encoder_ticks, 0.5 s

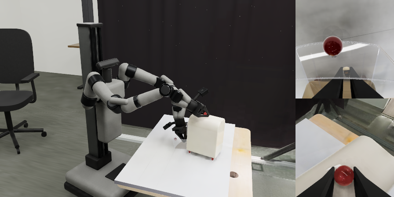R joints -65 11 -22 -69 25 53 -42, 712 7 227, 50 67 -55, 80 -60 0, 27. L joints -67 19 -53 -74 -45 -45 -73, 594 12 33, 29 1 -96, -3 100 0, 9. Torso joints 240. Base. Camera 1170 -1186 764, -53 77 -34, 82 57 0
1303,2177,1803,1260,2337,2651,1567,27,1284,2264,1442,1204,1532,1539,1214,9,240,0,0,2048

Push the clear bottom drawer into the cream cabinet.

1303,2177,1803,1260,2337,2651,1567,21,1285,2261,1445,1207,1532,1532,1215,26,240,0,0,2048
